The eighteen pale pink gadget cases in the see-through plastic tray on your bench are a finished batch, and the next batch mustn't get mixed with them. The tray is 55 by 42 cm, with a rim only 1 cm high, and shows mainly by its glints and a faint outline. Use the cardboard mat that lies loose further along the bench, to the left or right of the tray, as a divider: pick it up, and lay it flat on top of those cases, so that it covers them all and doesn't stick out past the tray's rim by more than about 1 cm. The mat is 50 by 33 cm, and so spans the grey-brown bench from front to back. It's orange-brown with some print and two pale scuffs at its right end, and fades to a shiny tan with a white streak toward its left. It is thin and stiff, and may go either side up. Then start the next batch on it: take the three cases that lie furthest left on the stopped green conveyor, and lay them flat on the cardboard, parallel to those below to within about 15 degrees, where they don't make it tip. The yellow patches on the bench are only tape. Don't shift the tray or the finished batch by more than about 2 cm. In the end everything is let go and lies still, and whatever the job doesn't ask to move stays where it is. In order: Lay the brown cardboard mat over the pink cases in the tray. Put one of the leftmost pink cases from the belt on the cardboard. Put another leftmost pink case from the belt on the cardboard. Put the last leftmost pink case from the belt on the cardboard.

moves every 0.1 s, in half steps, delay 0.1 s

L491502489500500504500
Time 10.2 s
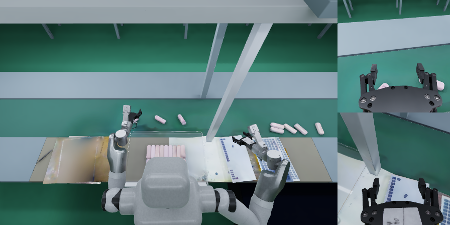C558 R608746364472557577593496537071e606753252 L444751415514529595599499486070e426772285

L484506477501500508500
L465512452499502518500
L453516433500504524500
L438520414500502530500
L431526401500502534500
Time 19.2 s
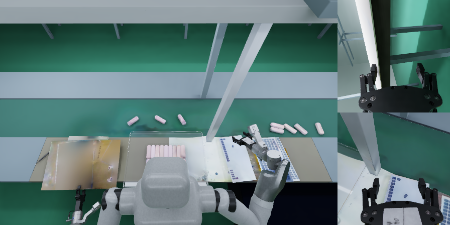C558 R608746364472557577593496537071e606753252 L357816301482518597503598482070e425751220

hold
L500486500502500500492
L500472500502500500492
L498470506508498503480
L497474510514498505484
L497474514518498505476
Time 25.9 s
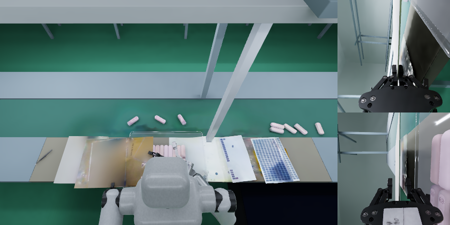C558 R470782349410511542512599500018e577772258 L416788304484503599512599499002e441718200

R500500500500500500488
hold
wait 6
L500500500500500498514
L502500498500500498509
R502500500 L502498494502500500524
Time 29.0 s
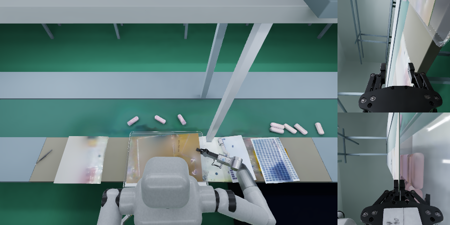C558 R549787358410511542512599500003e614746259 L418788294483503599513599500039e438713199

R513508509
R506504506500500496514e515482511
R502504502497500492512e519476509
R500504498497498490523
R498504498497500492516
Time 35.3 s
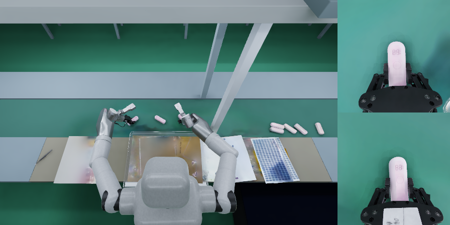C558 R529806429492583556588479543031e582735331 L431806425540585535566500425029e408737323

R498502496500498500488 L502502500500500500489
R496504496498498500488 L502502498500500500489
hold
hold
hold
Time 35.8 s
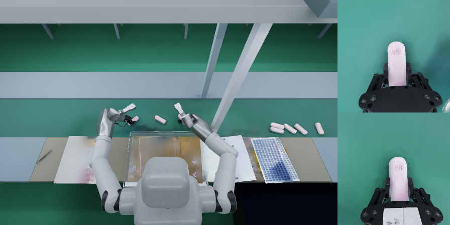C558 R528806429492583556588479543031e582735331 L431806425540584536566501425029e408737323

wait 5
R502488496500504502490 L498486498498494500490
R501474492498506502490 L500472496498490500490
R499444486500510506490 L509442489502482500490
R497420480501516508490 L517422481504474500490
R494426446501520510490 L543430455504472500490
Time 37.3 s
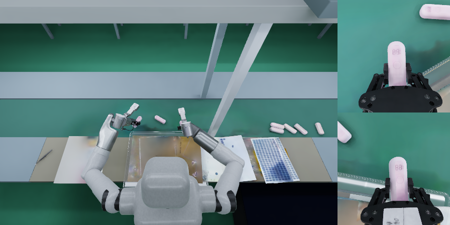C558 R528788399498584553598491518031e593741320 L444788412526583549588500453029e398745308

R499490374501522508490 L645494313490450503490e521554460
R508490383504520504490 L661500286486444503490e523540480
R505502405502514504490 L671506259482438503490e489444547
R503510428502508502490 L672518235476434504490e491334627
R503522458e493466515 L629548232467438510490e513292655
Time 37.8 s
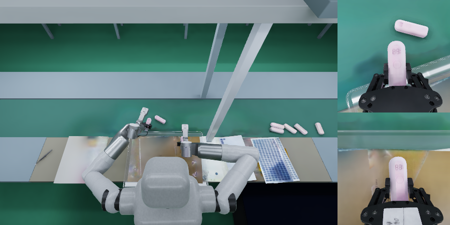C558 R527789369501585552600500499031e604720323 L469782402521575562596496472029e399744308

R499528480 L562580245459442519490e547286659
R500520494 L494600296464452527490e549330621
R498516496 L450594359476464530490e544380579
R498506500e491474513 L449562429492482523490e529428542
Re489464517 L483524481501500508490
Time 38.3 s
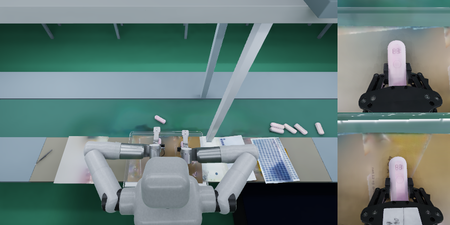C558 R527795364501585552600500498031e602717325 L483794367501585552600499500029e405719329

R500496504500500500516 L502502500502502500517
R500498502500500500516 L504498500500500498517
R500496504502500500512 L504496502500500498514
R498494506 L502496502
R498496504 L502496504
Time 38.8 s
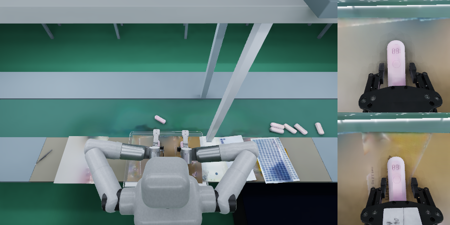C558 R527795364501585552600499498045e601713327 L482796365500585552600500500045e406716330

L502496502e504490506
L502498502
hold
hold
hold
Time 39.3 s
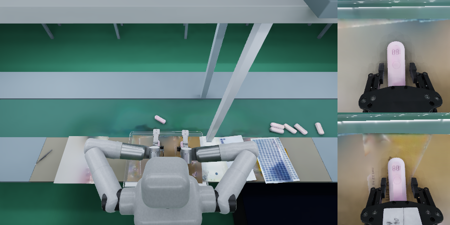C558 R527795364501585553600500498045e601713327 L482796366500585552600500500045e406715331

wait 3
R500486502 L500488502
R500474502 L500476504
R511450513500498500500 L502458522504494498500
R522436523500494500500e531446478 L499450538504486496500e507460510
R545432545504490502500e551442454 L499450568505472492500e515466515
R566436557504484500500 L501450596511462487500
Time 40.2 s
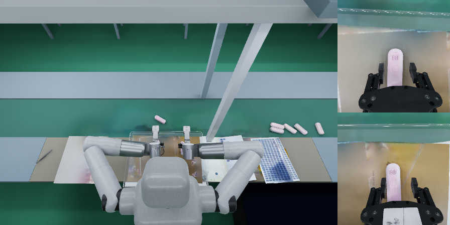C558 R530785368499586552600500501045e605706323 L482788371498585552600497508045e407711332

R578446561500486500500 L502472614511450483500
R579450563502488500500 L501490626511444481500
R562462548502492500500 L501506628511440479512
R544474533502496500500 L501512630511440479512
R521488517 L502520612509448481517e571554515
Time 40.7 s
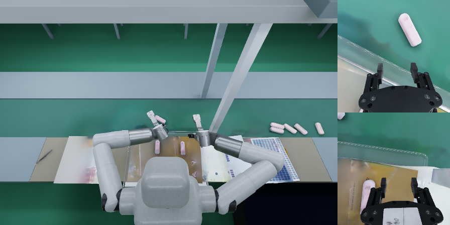C558 R545774380492585552599500515045e617699309 L482783401485581557583479551052e418714337

R508496505e506512494 L503520598507454483511e573556509
Re502512498 L502524562503466488509
R502504498 L503514542503478492505
R502502498 L499508520500490496500
L498504506
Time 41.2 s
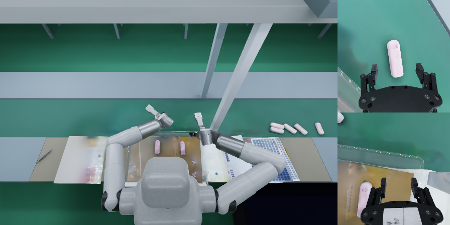C558 R547772382492585552599500515045e618700307 L482787420476580556561467572068e433722340

hold
hold
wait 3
L503516510496500502500
L503532520492500507500
L504554530489500509488
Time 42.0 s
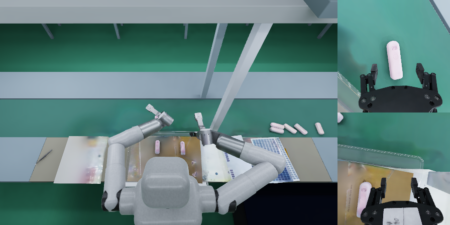C558 R547772382492585552599500515045e618700307 L483789422476581554561470573069e436723340

L505570536487502511488e592538492
L502564522491500509482e573542485
L504560502494496500488
L500540498498498500489
L498528498498500502494
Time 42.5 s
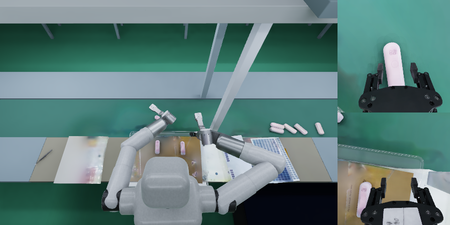C558 R547772382492585552599500515045e618700307 L484803428471583548563478575048e451730338

L498514500500500502471
L500504498500500500474
L498500500500500500483
L496500500500500500487
L496500500500500500487
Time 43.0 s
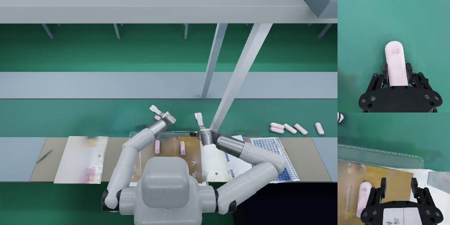C558 R547772382492585552599500515045e618700307 L484806428471583548563479574032e453731338

L498500500500500500487
hold
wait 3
L500486498500504502490
L500472496500510502490
L501446490500524502490
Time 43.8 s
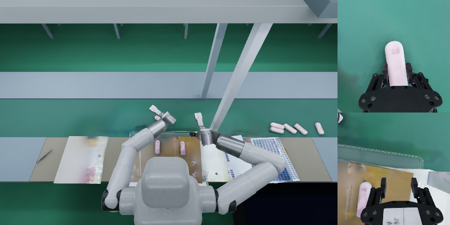C558 R547772382492585552599500515045e618700307 L484805427472583548565480573032e449730338

L503428480500532504490
L515430451500540504490
L529442422500546504490e409492490
L539458395500548506490e417498484
L546470378500550504490
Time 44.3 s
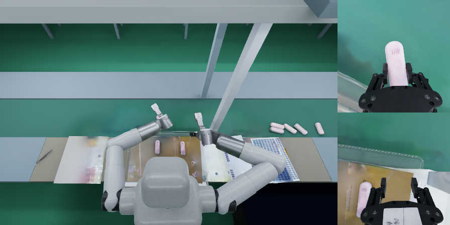C558 R547772382492585552599500515045e618700307 L488790414486583554586483548032e430727338

L549482368498552506490
L545490370498550506490
L547498372498552506490
L545504372498550506490e476476498
L537514395498540504490e488474503
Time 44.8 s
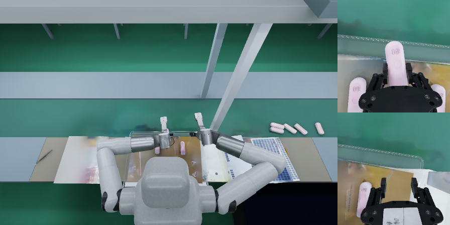C558 R547772382492585552599500515045e618700307 L501787381507583555599488505031e418726334

L524520420500530504490
L511530453500516502490
L504538472500506500490
L499530486e511482509
L499522488e513470515
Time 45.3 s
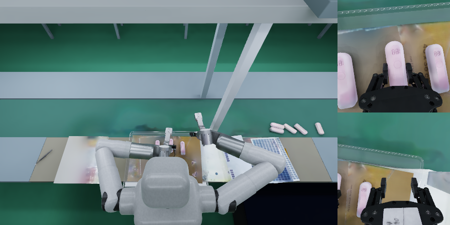C558 R547772382492585552599500515045e618700307 L505793366516584553599489488031e417724334

L500504502502502502515
L500502500500500502515
L500500502500500500512
hold
hold
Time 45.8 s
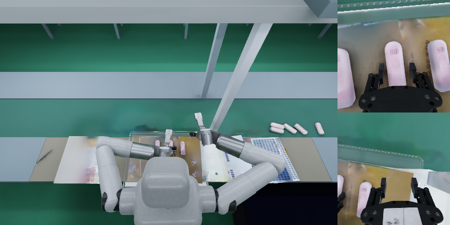C558 R547772382492585552599500515045e618700307 L505795365515584553599490488045e418721336

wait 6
L500488502
L500476504
L503450510
L503432516e499448510
L504420528e497442508
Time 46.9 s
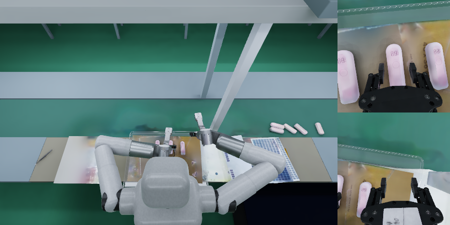C558 R547772382492585552599500515045e618700307 L505789366515584551599490488045e417717336

L503416538
L502436532
L502456526
L501480512
L500490506
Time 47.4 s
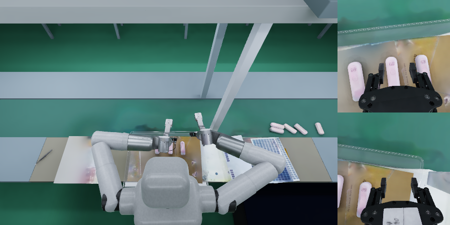C558 R547772382492585552599500515045e618700307 L505775372515584552599490487045e416708337

hold
hold
hold
hold
hold
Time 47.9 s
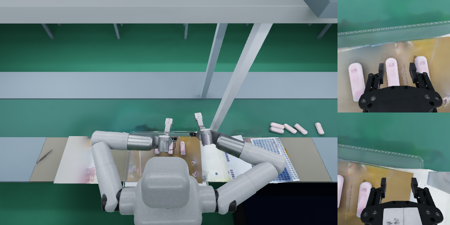C558 R547772382492585552599500515045e618700307 L505774373515584553599490487045e416708337

hold
hold
hold
hold
hold
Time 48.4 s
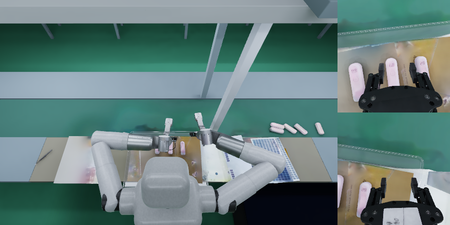C558 R547772382492585552599500515045e618700307 L505774373515584553599490488045e416708337

hold
hold
hold
hold
hold
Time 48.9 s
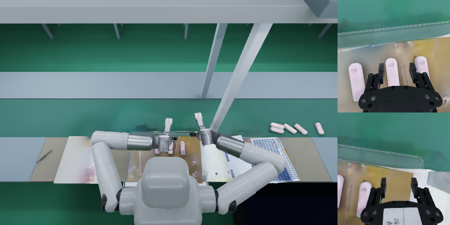C558 R547772382492585552599500515045e618700307 L505774373515584553599490488045e416708337

done
